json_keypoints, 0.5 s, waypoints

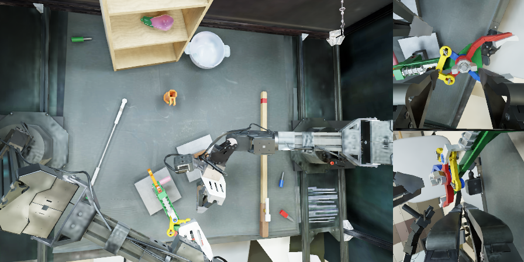R -170 7 152, -83 28 -49, 46 -15 -87, 0. L -234 45 195, 2 0 -100, -96 -28 -2, 55. Camera -4 200 850, 6 -26 -96, -1 -97 26
{"right": {"points": [-70.3, -26.5, 210.1, -174.2, 8.9, 160.5, -165.0, 5.8, 143.0]}, "left": {"points": [-237.2, 44.8, 314.6, -270.4, 34.1, 193.8, -198.3, 55.4, 195.5]}}

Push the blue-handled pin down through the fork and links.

{"right": {"points": [-70.3, -26.4, 209.9, -174.2, 8.9, 160.4, -165.0, 5.9, 142.9]}, "left": {"points": [-242.8, 47.9, 319.7, -278.7, 37.2, 199.5, -205.4, 58.2, 199.9]}}
